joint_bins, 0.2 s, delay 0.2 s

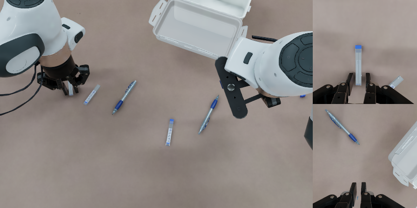R joints 29 -9 16 -151 -41 150 -29, 371 -245 159, 44 -12 -89, 86 34 38, 13. L joints -19 23 -15 -133 12 154 -56, 418 229 14, -2 -1 -100, 21 -98 0, 26. Camera 0 -3 799, 43 -1 -90, 0 -100 1

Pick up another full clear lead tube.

128 128 128 128 128 128 128 35 129 128 128 128 129 128 128 75
